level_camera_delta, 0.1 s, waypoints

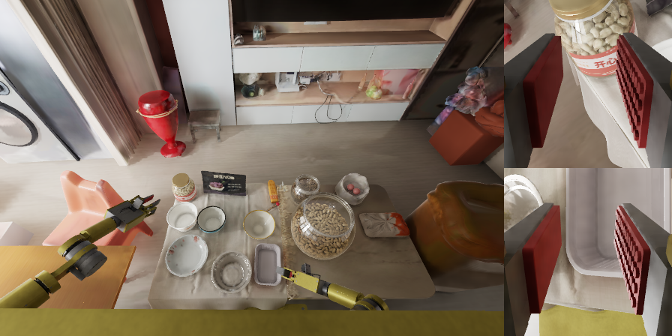R 124 893 255, -56 69 45, 76 65 -5, 27. L -417 794 513, 23 56 79, 84 30 -45, 27. Base. Camera 1022, 0 75 66, 100 0 0

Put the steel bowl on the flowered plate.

R499500499500500500499 L560540450506533524499 B500500500
